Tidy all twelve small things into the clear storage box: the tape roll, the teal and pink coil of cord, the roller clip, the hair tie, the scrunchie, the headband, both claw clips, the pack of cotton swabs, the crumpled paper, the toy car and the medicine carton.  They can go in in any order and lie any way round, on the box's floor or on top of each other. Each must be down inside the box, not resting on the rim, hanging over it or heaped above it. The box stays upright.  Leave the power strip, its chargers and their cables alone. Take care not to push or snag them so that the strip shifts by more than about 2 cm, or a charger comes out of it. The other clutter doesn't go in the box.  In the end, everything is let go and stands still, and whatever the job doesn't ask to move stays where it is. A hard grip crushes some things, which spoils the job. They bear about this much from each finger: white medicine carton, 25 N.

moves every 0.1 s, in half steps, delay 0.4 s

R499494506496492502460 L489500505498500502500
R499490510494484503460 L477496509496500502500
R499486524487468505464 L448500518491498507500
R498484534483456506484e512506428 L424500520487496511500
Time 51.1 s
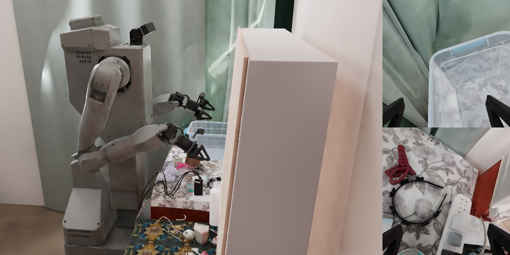C520 R515676632579561493522462410089e377687659 L530659752593536489477531408089e382681786

R497486545481448508500e520504425 L397504531484494518500
R499486542481450508500 L381506533480496520500
R499490544481452508500 L377504537480494520500e361424463
R498492538479450506500e536498410 L375504538480494520500e358412455
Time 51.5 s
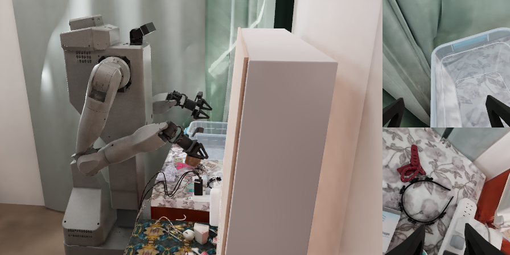C520 R514676636577564503537459417040e377687652 L524659755592538489477526406089e376679786

R498494540479450506500e543494417 L385502533482494518500e372412453
R499496544481448508500 L397502531484494516500e386414452
R497498549481446508500 L422500523487496511500e415432455
R500496540479446506500 L445498514491498507500e442452462
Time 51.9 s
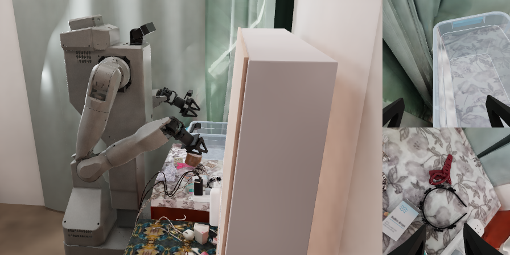C520 R513674646568570521566453441039e382688636 L506661761587547487479514403089e357670781

R501498542479448506500e578474399 L474496503
R499500544481448508500e586466398 L496492498
R498502536479448508500e588460404 L504490496
R502502534479450506500 L504492496
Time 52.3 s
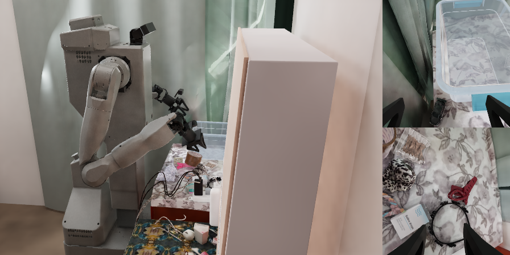C520 R511674658550579535586453482039e393685618 L489663767583555486481502402089e340658774

R505500532483454506500 L504492496e506510485
R504500536485458506500e590458442 L504492496e506510483
R502502536487460505500e590452438 L504492500
R503504526483458506500e590448442 L502496500
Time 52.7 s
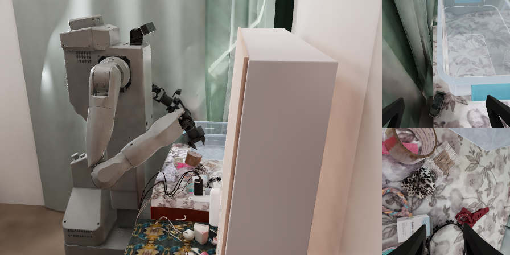C520 R509675667533586540590458516039e406681604 L488663767583555486482502402089e337656771

R508502521482458504500e588454460
R505504528485458506500e586460477
R501504528487464505500
R506502521488470503500 Le502506486
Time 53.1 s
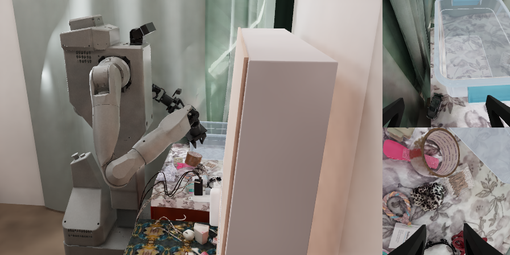C520 R507677676516591539582466546039e421675596 L488662766583554484480501402089e337656769

R507502523490474501500e563464487 Le502506484
R499508530492472503500e564456481
R500508522492472503500e564456481
R513502509490476501500
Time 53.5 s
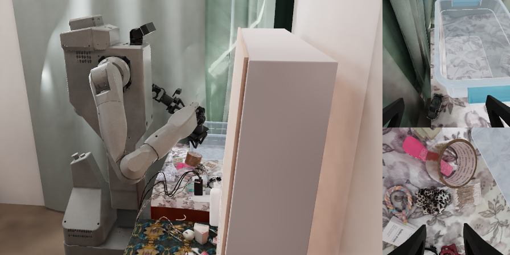C520 R506679680502595531568476569039e435668592 L488662766583553484480501402089e337657769

R511506511490476503500
R500512518490474505500e554466500
R493516529492472505500e558460498
R502512518492472503500e560456498
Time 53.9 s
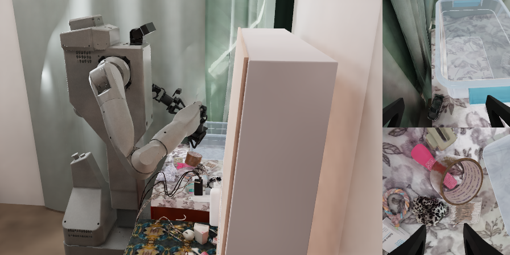C520 R505682686493597525553482583039e445663591 L489661766583553484481501402089e338657768

R513506511492474501500
R509512511490474503500
R498520514490470505500e549468511 Le503504488
R492524517493470507500e551460507 Le503504488
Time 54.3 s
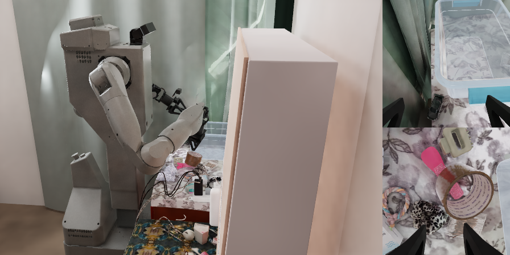C520 R502687689485598515537491593039e454658591 L489661766583553484480501402089e338657768

R507508505494482501500
R520492500
R508494501e519472490
Re515476490
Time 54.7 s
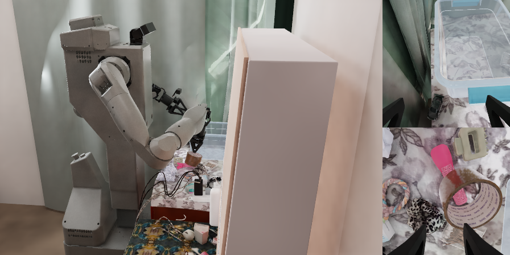C520 R501691690479598505517499598039e462653593 L489661766583553484480501402089e338657767

R504496500
R510494497
hold
R494504501
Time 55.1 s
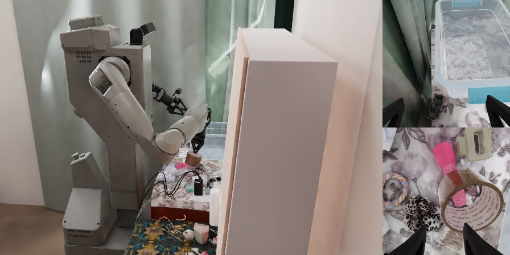C520 R502692691479598502511500599039e467649593 L489661766583553484481501402089e338658766

hold
hold
hold
hold
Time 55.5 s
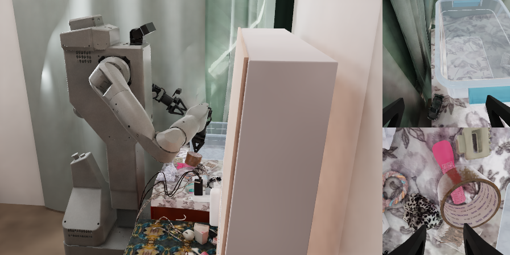C520 R503691691480598502512500599039e468647592 L489661766583553484481501402089e338658766

hold
R496516498
R491534495
R487552495e500484484
R483566496e506480485
R495546492
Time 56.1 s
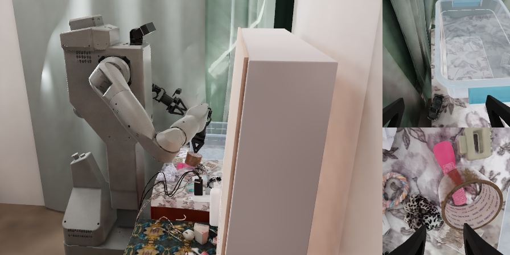C520 R503692691480598503512500599039e468647592 L489661766583553484481501402089e338658766

R510520497
R504510500502500500461e511484495
R500504502502500502461e511484495
R506496495498500500475
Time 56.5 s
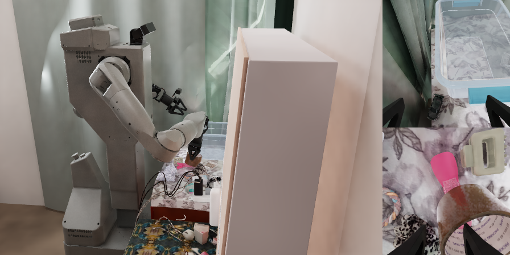C520 R499703691479598502512500599039e467645590 L489661766583553484481501402089e338658766

R510492499500502498493
R502496502500500498493
R500498500500500500493
R500482500
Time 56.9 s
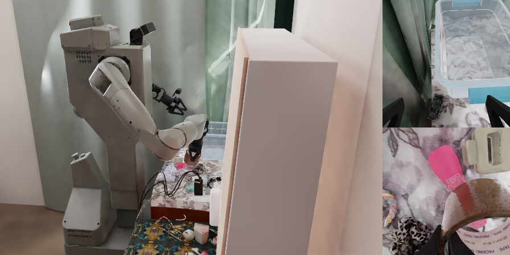C520 R499705691478598503511500599007e468644590 L489661766583553484481501402089e338658766

R502466500
R502448500e527454487
R502440502e534442484
R508456497
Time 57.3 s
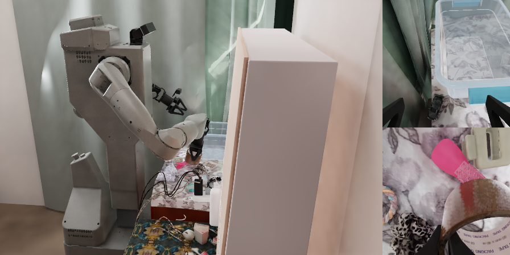C520 R500704690479598503512500599007e469643589 L489661766583553484481501402089e338658766

R512476499
hold
R494506501
R496504500
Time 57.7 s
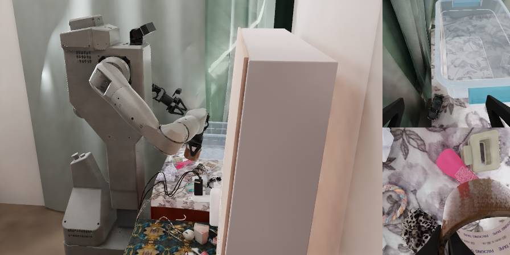C520 R500696690478598502512500599007e472637588 L489661766583553484481501402089e338658766

hold
hold
R498480500
R498458500
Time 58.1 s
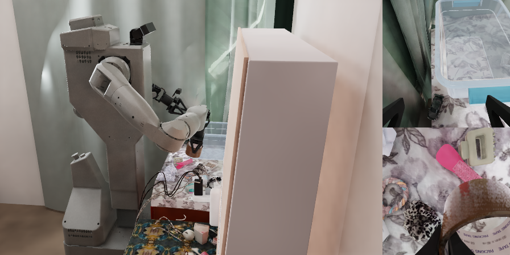C520 R501693690479598503512500599007e474635588 L489661766583553484481501402089e338658766

R500418500e529438487
R508384501e541412486
R512358499e543400485
R514346497e539400488
R510370501502498496493
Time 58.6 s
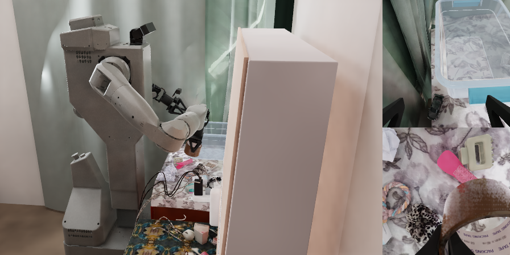C520 R499690690478597503512500599007e475633587 L489661766583553484481501402089e338658766

R511400505502496496493
R513444529502492498493e536438520
R518468550502488500493e549438541
R531482583506484499493e562452568
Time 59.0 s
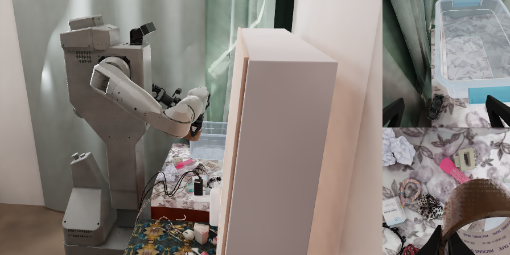C520 R500666691478597503512499599007e481618585 L489661766583553484481501402089e338658766

R543488604510480497493
R538516607508480499493
R529538603506480501493e549504595
R527560604508478501493e541514596
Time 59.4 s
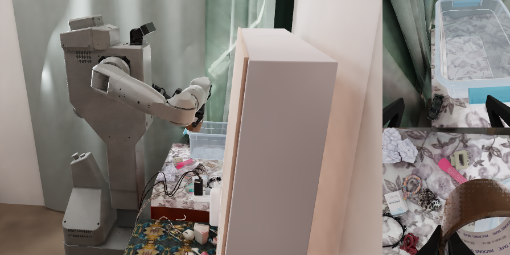C520 R502656695477597503508498600007e487608589 L489661766583553484481501402089e338658766

R531566603508476499493
R533580597510476499493
R524602590508476503493
R509622565507478505493
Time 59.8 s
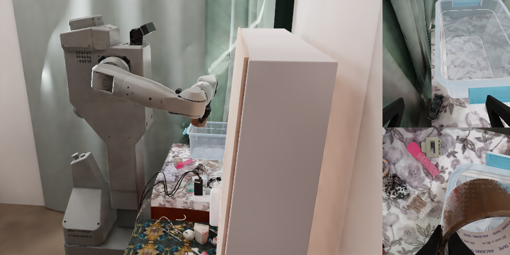C520 R510661715477597506495492600007e497607606 L489661766583553484481501402089e338658766

R506626552508478503493e476604559
R499610530508482501493e466604540
R496606519506486503493e463598528
R493588507502492504493
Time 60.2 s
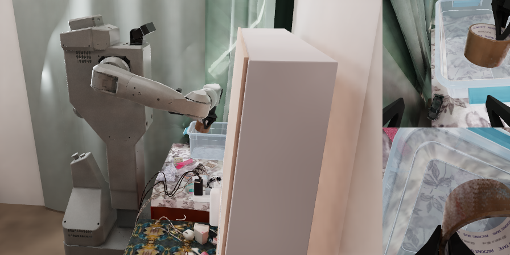C520 R518677732476597509479486597007e501616622 L489661766583553484481501402089e338658766

R490560505
R495522507
R501502510e491518507
R501498508502500500518e492516505
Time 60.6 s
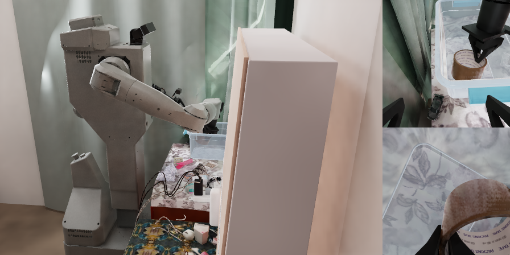C520 R519698736475596510469483593007e497631630 L489661766583553484481501402089e338658766

R499500506502500500518
R494504501500498500515
R498502500
hold
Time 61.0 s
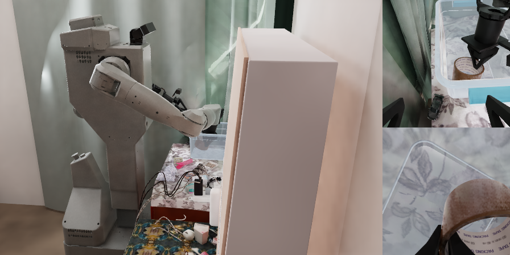C520 R519703736474596511469481593008e494636630 L489661766583553484481501402089e338658766

hold
hold
hold
hold
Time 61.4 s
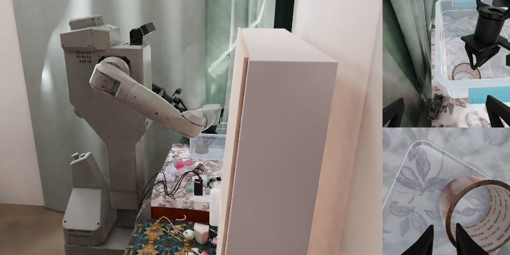C520 R519703737474596511469481593023e493637630 L489661766583553484481501402089e338658766

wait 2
R500474500500502498500
R500448500500502496500
R505404487499504490500
R520368478498506484500
R538364444498508482532
R546376421498506482532
R551414394496508484520e504414405
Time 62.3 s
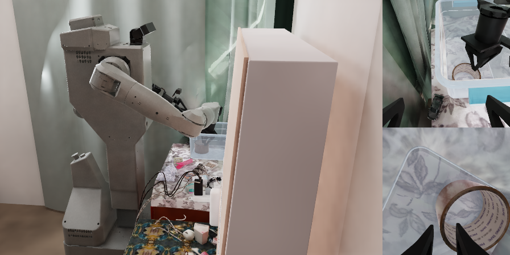C520 R516698738475596510468482593023e494635629 L489661766583553484481501402089e338658766

R556440381496508484500e491420398
R559470373496508484500
R563484373498508486500
R558516369497508486500
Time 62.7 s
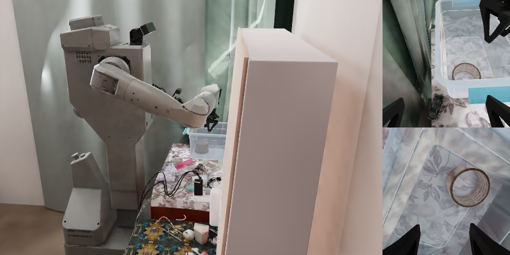C520 R522674728487599510468486594053e498622619 L489661766583553484481501402089e338658766

R556532367497510486500
R552550370498510486500
R550562370499508488500
R549576374497508488500
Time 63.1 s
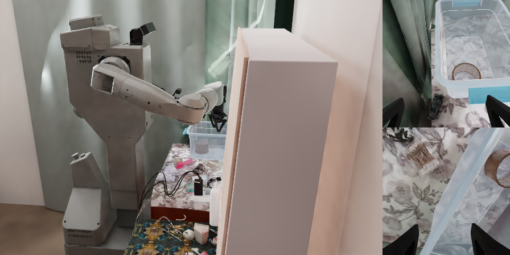C520 R533668706498600508472491595055e493613601 L489661766583553484481501402089e338658766

R549584380497510488500
R545594397497510488500
R539602411499508488500e463528474
R524586445499506492500e479518488
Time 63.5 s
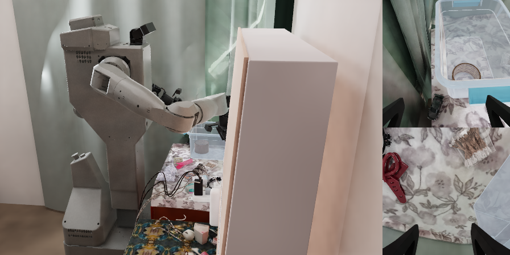C520 R545680679510599507474496597055e481617585 L489661766583553484481501402089e338658766

R515566468497506494500
R513524491
R504504504
R500496504
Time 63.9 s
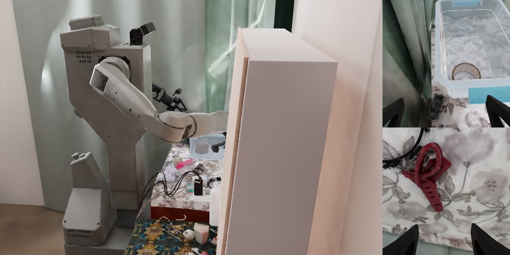C520 R553700661518598504479500598055e474623580 L489661766583553484481501402089e338658766

R500496504
R502496502
hold
R502496502
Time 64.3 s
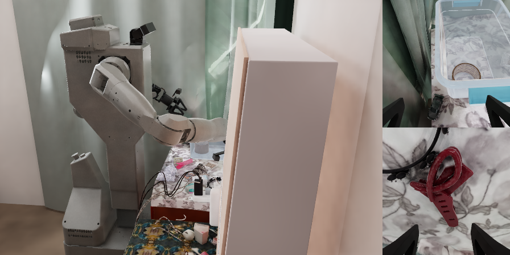C520 R554703660520598503481501598055e473625579 L489661766583553484481501402089e338658766

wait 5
R504514502500492500500
R508528501500486500500
R510550499498488500500
R508564497498494502500
R500558498
